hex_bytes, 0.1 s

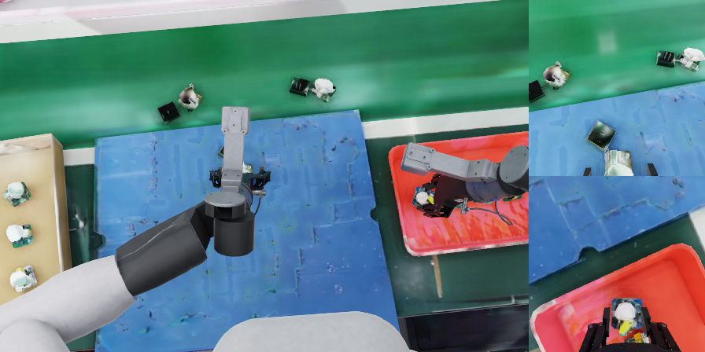R 304 1040 294, -33 94 11, 33 0 95, 36. L -44 1030 340, 3 83 56, 100 -1 -4, 69. Camera 1085, 0 95 31, 100 0 0

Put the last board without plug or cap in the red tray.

7E9802849800800800FFF7EF80785F80080080000A
